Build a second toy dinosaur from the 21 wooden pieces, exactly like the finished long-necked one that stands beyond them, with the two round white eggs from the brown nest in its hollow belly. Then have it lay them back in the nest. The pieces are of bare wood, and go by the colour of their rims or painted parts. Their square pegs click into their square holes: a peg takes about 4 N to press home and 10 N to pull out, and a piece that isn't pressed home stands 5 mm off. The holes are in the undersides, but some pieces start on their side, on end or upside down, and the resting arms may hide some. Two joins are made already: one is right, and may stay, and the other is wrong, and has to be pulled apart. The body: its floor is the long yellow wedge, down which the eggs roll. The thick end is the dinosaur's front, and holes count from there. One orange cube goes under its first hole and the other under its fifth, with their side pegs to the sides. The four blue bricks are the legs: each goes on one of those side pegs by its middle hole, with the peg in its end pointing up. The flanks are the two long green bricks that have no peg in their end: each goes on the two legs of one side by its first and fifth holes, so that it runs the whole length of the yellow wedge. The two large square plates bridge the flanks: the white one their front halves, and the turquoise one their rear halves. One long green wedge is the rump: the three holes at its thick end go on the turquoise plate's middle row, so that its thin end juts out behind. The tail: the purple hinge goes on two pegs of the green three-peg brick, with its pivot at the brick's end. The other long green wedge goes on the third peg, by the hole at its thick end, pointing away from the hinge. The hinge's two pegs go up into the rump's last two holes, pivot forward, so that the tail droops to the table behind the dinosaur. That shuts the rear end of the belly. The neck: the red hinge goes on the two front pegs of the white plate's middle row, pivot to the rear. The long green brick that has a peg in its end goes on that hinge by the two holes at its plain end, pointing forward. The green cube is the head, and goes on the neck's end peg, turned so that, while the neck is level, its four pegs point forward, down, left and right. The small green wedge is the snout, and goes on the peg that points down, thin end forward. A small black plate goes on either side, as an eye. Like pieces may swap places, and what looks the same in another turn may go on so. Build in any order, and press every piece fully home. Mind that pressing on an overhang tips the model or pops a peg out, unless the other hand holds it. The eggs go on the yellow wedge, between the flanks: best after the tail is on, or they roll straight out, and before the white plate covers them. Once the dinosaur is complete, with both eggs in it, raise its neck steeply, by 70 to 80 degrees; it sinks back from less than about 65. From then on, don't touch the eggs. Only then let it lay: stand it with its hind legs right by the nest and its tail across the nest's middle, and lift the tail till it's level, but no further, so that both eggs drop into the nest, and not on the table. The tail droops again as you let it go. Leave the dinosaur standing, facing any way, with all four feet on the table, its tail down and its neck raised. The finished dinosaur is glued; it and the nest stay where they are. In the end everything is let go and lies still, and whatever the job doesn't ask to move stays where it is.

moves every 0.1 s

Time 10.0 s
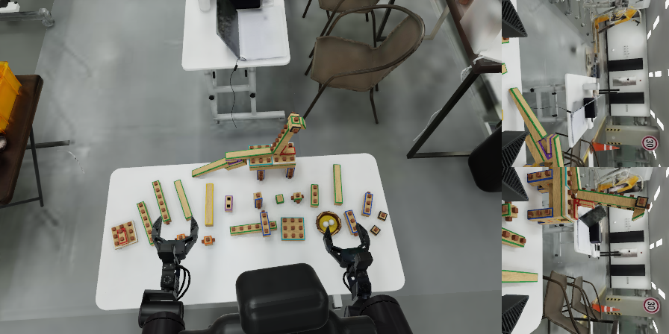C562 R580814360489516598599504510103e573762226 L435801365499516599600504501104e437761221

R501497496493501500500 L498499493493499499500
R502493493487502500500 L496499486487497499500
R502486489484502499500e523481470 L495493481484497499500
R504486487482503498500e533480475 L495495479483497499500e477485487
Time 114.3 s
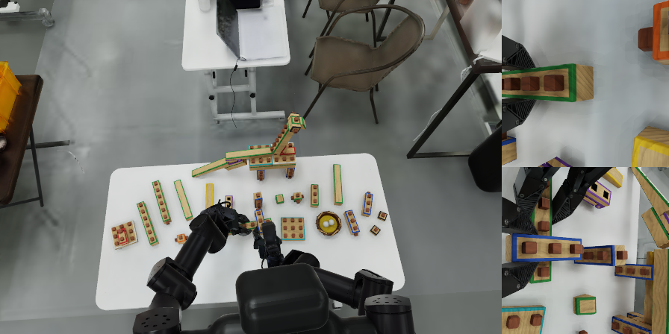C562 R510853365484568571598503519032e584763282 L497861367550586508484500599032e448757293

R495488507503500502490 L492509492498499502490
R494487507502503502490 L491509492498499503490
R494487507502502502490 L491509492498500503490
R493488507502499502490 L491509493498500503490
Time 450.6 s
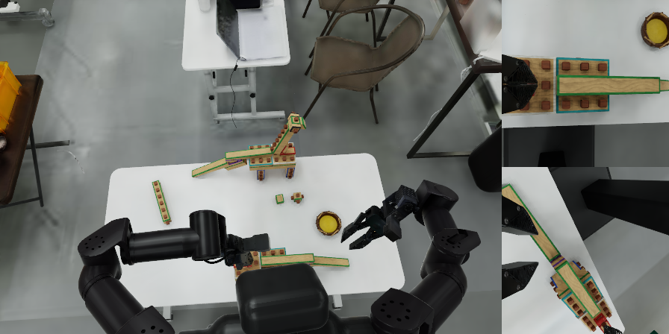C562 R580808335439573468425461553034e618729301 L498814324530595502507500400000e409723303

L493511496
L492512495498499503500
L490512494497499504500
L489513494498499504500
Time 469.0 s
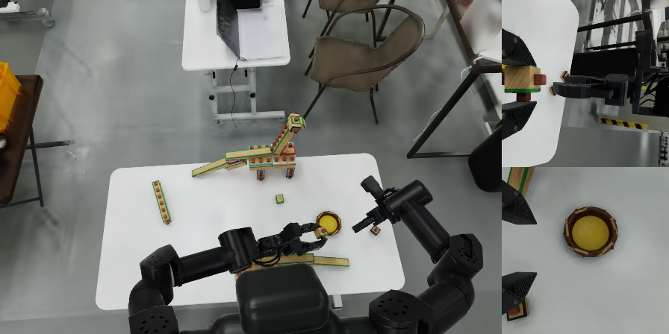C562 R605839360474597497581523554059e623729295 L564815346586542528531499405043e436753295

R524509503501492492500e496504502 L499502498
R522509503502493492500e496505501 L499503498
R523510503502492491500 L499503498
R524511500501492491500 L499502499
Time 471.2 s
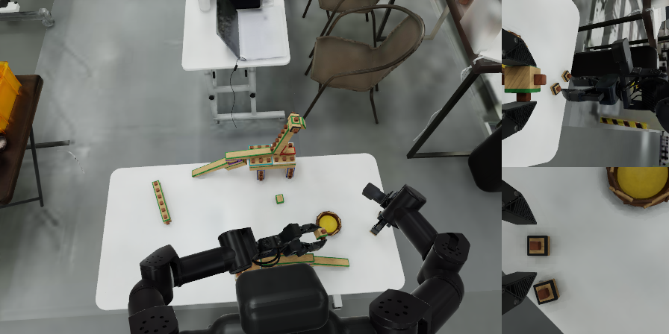C562 R626851364500600501569500572059e617733298 L564816345586543528531499405043e436753295

R500521494
R500516496500499500500
R500513497
R500511497
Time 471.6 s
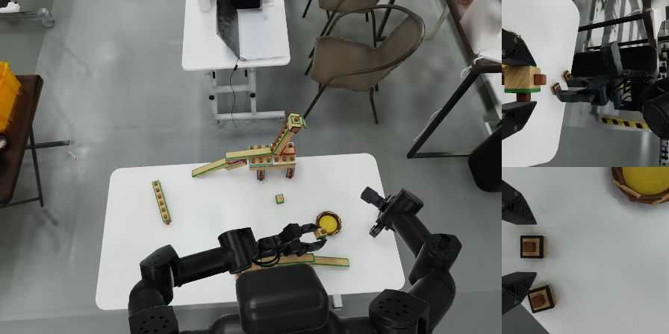C562 R626857363500600501568499573059e613737299 L564816345586543528531499405043e436753295

R499510498
R499509498
R499509497
R500509497
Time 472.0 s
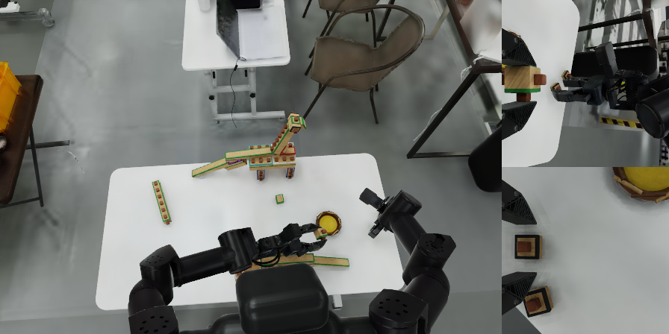C562 R626860363500600501568499573059e610738300 L564816345586543528531499405043e436753295

R500508497
R500505497499500500460
R499502498499500500460
R499501499500500500460
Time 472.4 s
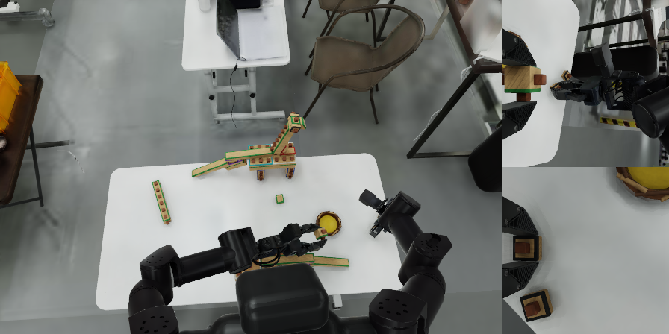C562 R626862362500600501568499573031e609740301 L564816345586543528531499405043e436753295

R499500500500500501468
R500500499500501501471
R501500499500501500471
R500500499500500500471
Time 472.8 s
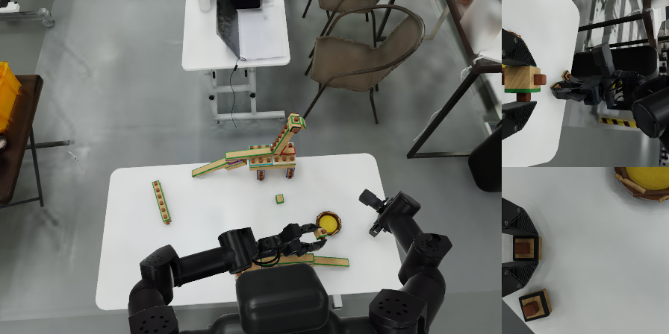C562 R626862363500600501568500573030e609740301 L564816345586543528531499405043e436753295

hold
hold
hold
hold
hold
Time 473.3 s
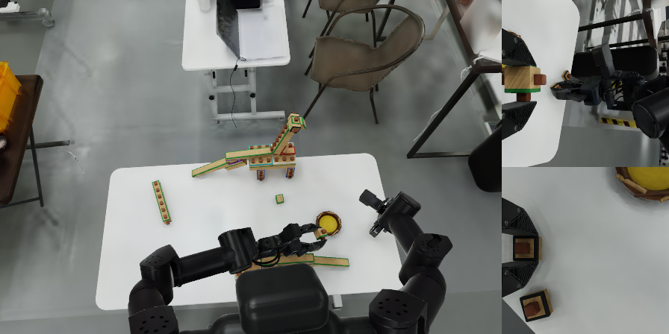C562 R626862362500600501568500573030e609740301 L564816345586543528531499405043e436753295

hold
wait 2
R496485499500501501490 L494496492500500501490
R493471498499502502490 L488492483500499503490
R495470500 L488491483
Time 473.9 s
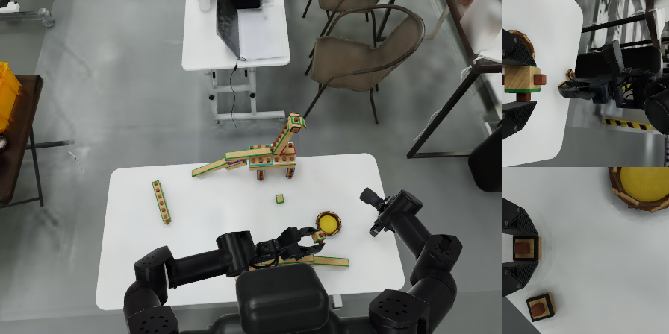C562 R624855361498600499569502572031e615736298 L561814341585545528532500405043e432752294

R489473498499503503490 L498495488500500502490
R480473495498506505490 L505501493
R477471495497506505490 L510501492500500502490
R487481499499503503490 L507500495
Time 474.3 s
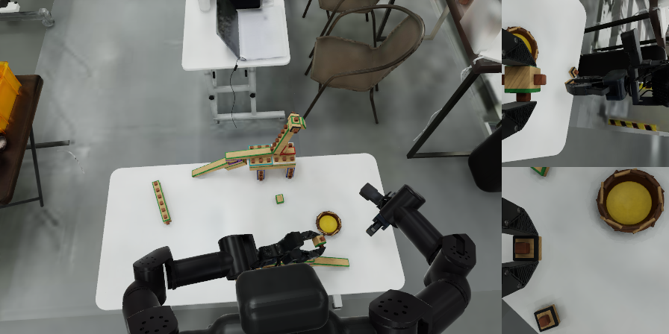C562 R617845358492600496574509567031e621731295 L562815338583548529532501405043e433752294

R485482499499503504490 L513504500
R480478493497506505490 L519510506
R475474494497506506490 L525512506
R486483498499504503490 L517506504
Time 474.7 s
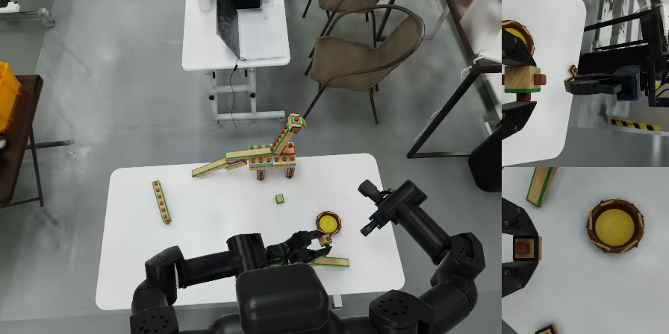C562 R609837355485599493577516561031e624728294 L568819340583548529532501405043e439754295

R486483498499504503490 L507500501
R480478493497506505490 L501499501
R475474493497506506490
R486484497498503503490
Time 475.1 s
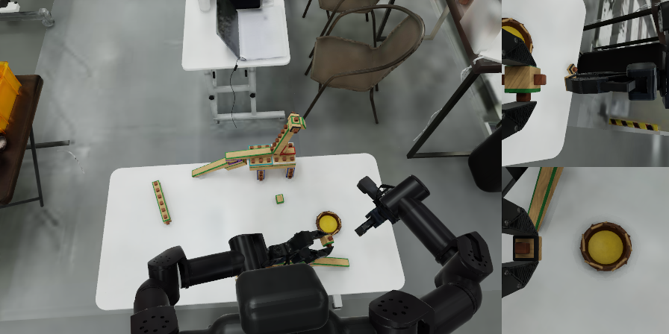C562 R601830353478597490580524555031e626726293 L569819340583548529532501405043e441754295

R486484496498503503490 L501498501
R479478493497506505490 L501498501
R475473494497507506490
R486485496498504503490
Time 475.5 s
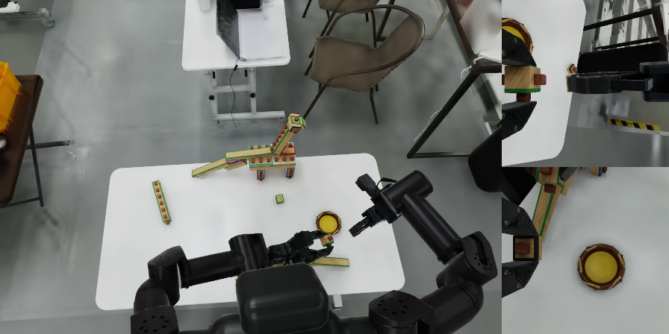C562 R593821350471595488582531547031e627725292 L569819340583548529532501405043e441754295

R485485496498503503490
R478480491497505505490
R473475493497506507490
R485485495498504504490
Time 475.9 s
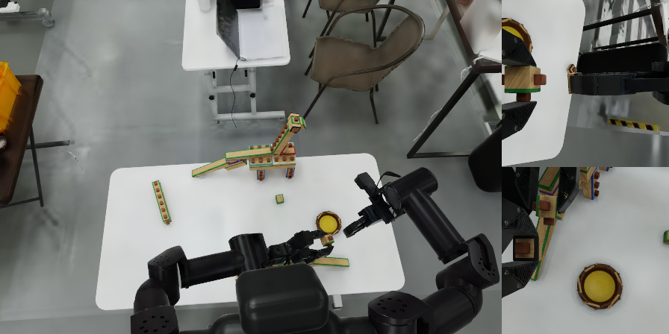C562 R586814347465592486583538541031e627725292 L569819340583548529532501405043e441754295

R484488496498504503490e502496500
R480487493497504504490e502495501
R486486496498504503490
R488488497499504503490
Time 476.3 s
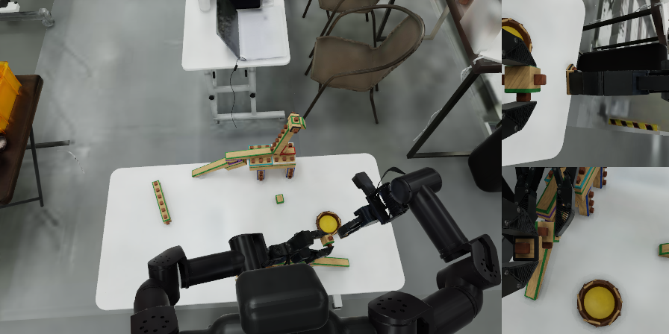C562 R578808345459590486583544535031e627725292 L569818340583548529532501405043e441754295

R488491496498503503490
R494496496e503493501
R496501498
R497504499500501500490
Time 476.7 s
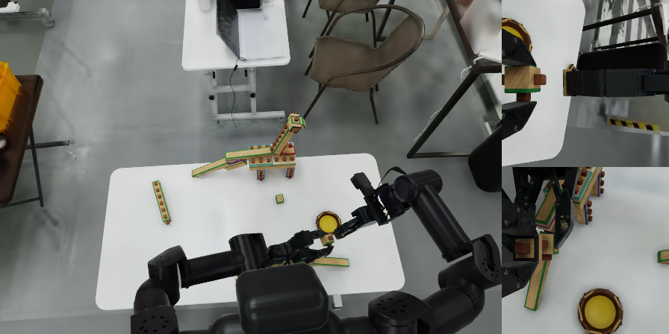C562 R575806343456589485583546532031e628724292 L569818340583548529532501405043e441754295

R494505498
R495506497e503492501
R494505498e504490502
R499505498500501499490
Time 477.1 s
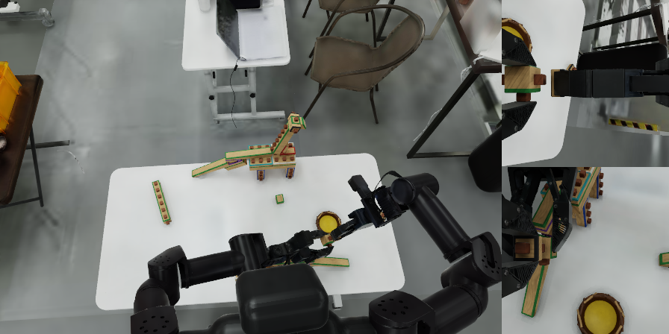C562 R573808342455588485582547531031e629722292 L569818340583548529532501405043e441754295

R497503499
R499502498
R499501498e501496503
R500501499e501495503
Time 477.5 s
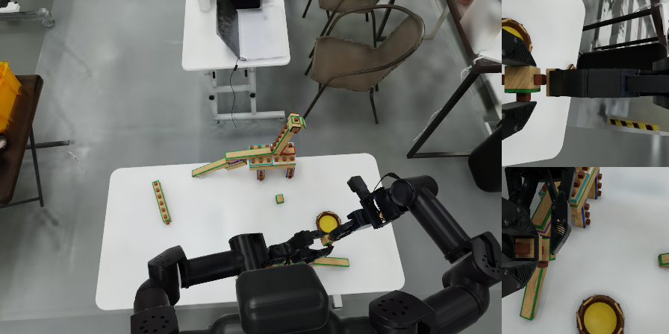C562 R572809342455588486583548530031e629721292 L569818340583548529532501405043e441754295

hold
hold
hold
hold
R499501502499501499490
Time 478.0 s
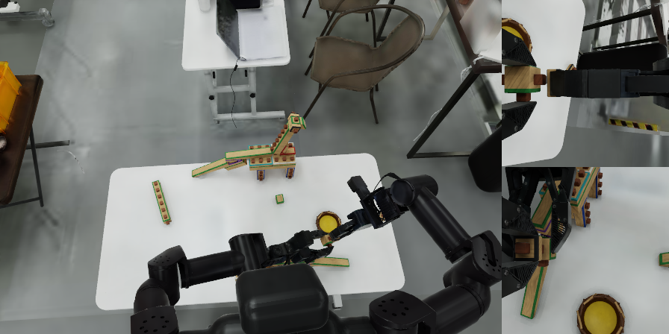C562 R572809342455588486583547530031e629721292 L569818340583548529532501405043e441754295

R498502504498503499490
R496503503
R497504500
R498502499e500494504
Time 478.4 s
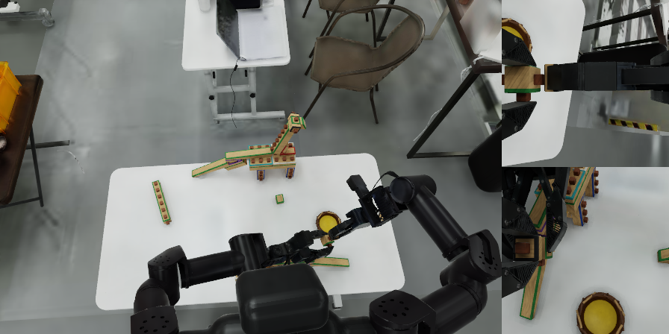C562 R571810343455588485584547528031e628721293 L569818340583548529532501405043e441754295

R499502499e501493504
hold
hold
hold
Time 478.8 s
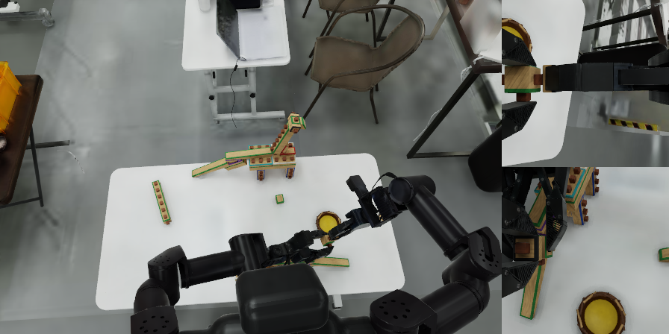C562 R571810343456588485584547528031e628720294 L569818340583548529532501405043e441754295

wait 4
R499501499
R499502499
R499502499
R499503498e500494504
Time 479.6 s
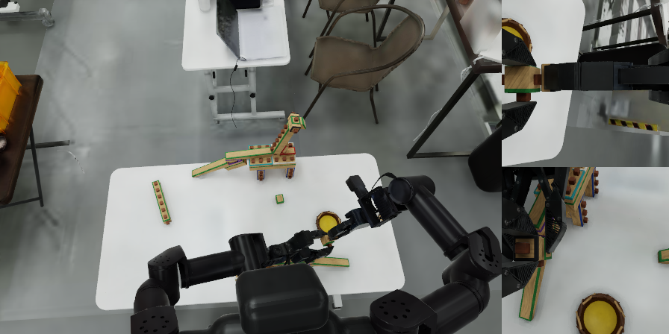C562 R570811343455588485584547528031e628720294 L569819340583548529532501405043e441754295

R499504498e500493504
R501503499
R500503499
R500503499
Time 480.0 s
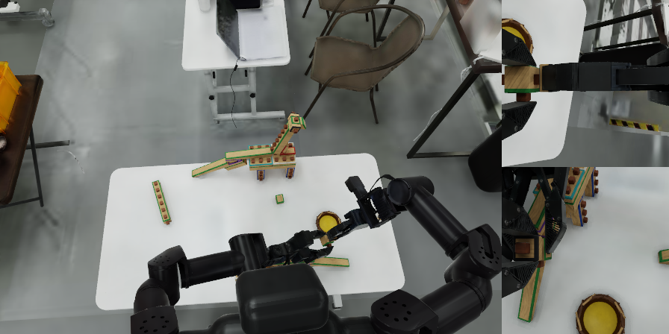C562 R570811343455588486584547528031e629718294 L569819340583548529532501405043e441754295

R500500500
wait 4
R502500499
R504499499
R503500498
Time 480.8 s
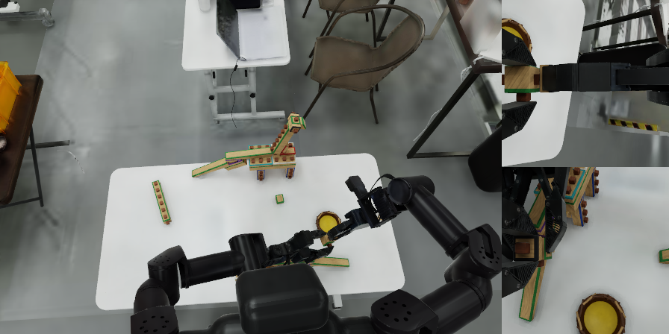C562 R571811343455588485584547528031e629718294 L569818340583547529532501405043e441754295

R501500498
R500500500 L499503500
R499500500 L498503500
R499500501e501494503 L498503500
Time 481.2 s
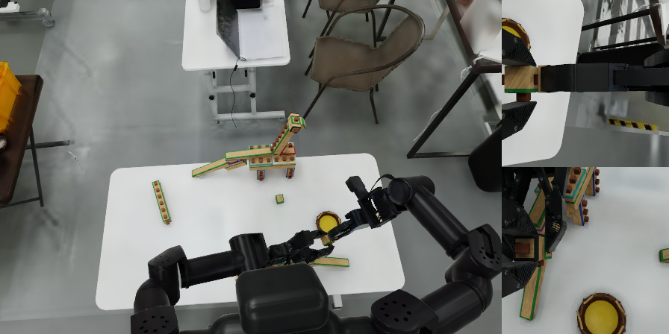C562 R571811343456588485584547528031e629718294 L570818340583547529532501405043e441754295

R499501502e500494504 L498503500
R501499502 L498503500
R502500502 L498503500
R502500501 L499502500
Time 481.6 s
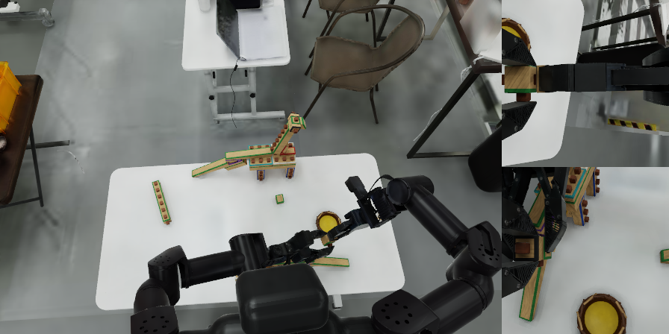C562 R571811343455588485584547528031e629716295 L570818340583547529532501405043e441754295

R502500499 L499502500
R501500498
R500500498
hold
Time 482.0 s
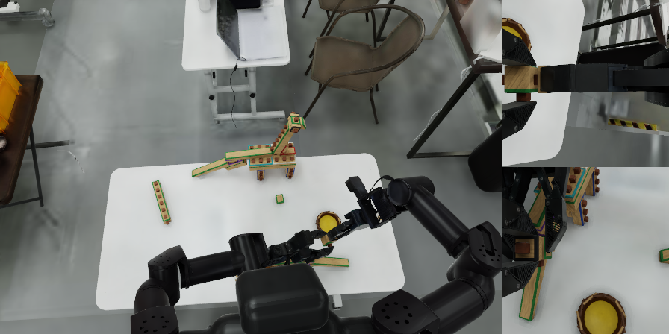C562 R571811343456588485584547528031e629716295 L570818340583547529532501405043e441754295

R499500499
R499501500
R499502500e500495503
R499502500e500495502
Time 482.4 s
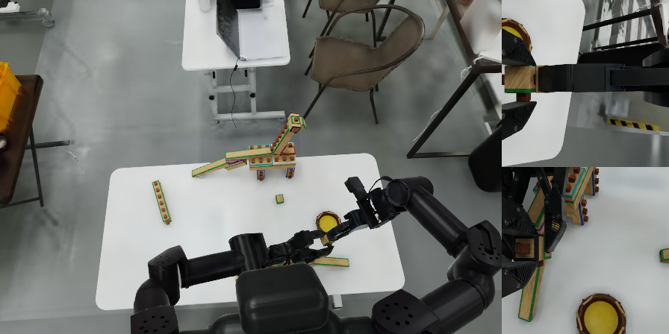C562 R570812343456588485584547528031e629716295 L569818340583548529532501405043e441754295

hold
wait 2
R499502499
R498504499
R497507498499499501490
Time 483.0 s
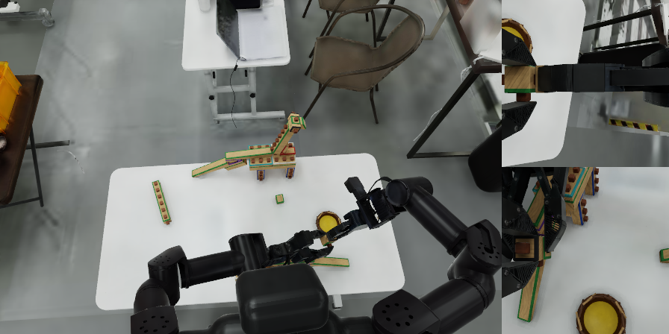C562 R570813343455588485584547528031e629715296 L569819340583548529532501405043e441754295

R498506498
R498505497 L501498499
R498505497 L502497499
R497508496 L502497499
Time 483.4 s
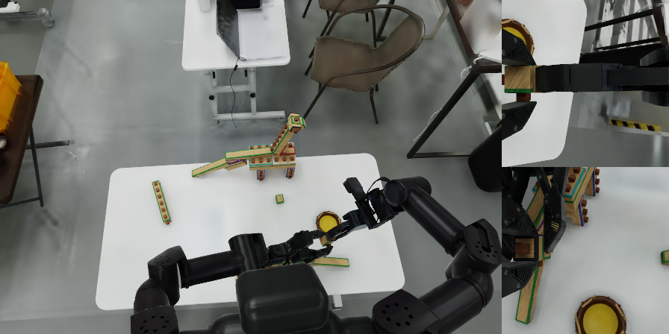C562 R569814343455588485583548528031e628716296 L569819340583548529532501405043e440754295

R496509496 L502497500
R496508496499500501490 L502497500
R496509496 L503495500
R496510495498499501490 L504493500
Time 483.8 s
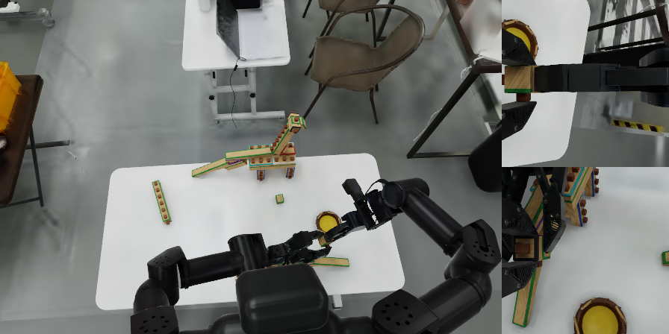C562 R568815342454587485583549528031e628717296 L568821340582549529533501405043e440754295

R496508495 L505492500
R497508495 L507490500
R497509494 L508488500501500497490
R496509494 L508488501501500497490
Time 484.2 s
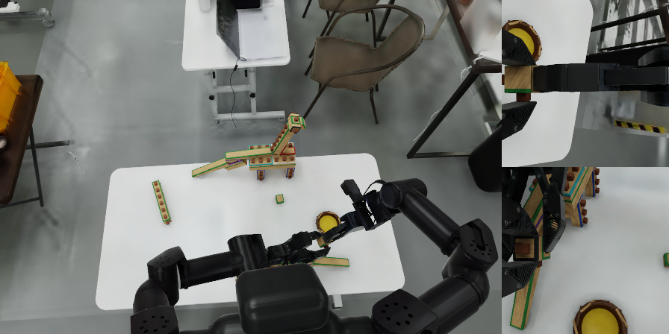C562 R567817342453587484582549528031e627718297 L567822340581551529533501406043e440754295

R500500500500500500490 L508487501501501497490
R500500500 L509486501501501496490
R500500500 L509486501501500496490
R500500499 L508487501501500497490
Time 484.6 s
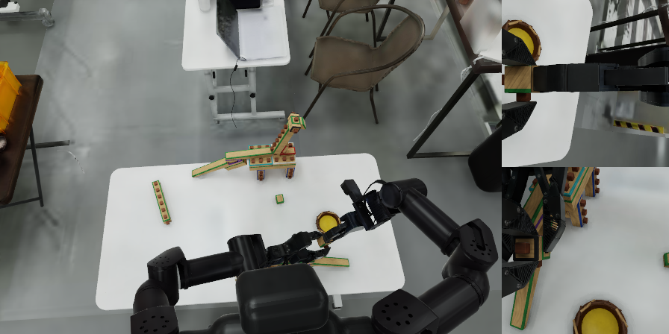C562 R567817342453587484582549528031e627718297 L567822340582550529533501406043e440754295

R501499499 L508487500501501497490
L508487501
L508488501
R502496500501500499490 L507489501
